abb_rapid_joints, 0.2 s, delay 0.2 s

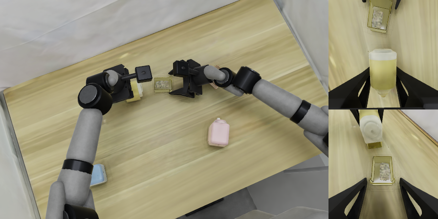R joints -8 35 -30 -107 7 24 -40, 474 -15 26, 30 75 -59, 93 -37 1, 65. L joints -36 38 -42 -92 -18 18 -75, 497 125 57, -5 -30 -95, -98 18 -1, 43. Camera 197 131 945, 22 -9 -97, -39 -92 0
T_ROB_R: MoveAbsJ [-7.9,35.3,-30.2,-106.6,6.8,24.0,-40.1], vmax, fine, tool0;
T_ROB_R: g_MoveTo 64.6;
T_ROB_L: MoveAbsJ [-36.0,37.9,-42.2,-91.6,-17.8,17.6,-75.2], vmax, fine, tool0;
T_ROB_L: g_MoveTo 43.3;

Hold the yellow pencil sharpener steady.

T_ROB_R: g_MoveTo 51.8;
T_ROB_L: MoveAbsJ [-35.9,37.9,-42.2,-91.6,-17.9,17.6,-75.2], vmax, fine, tool0;
T_ROB_L: g_MoveTo 56.2;
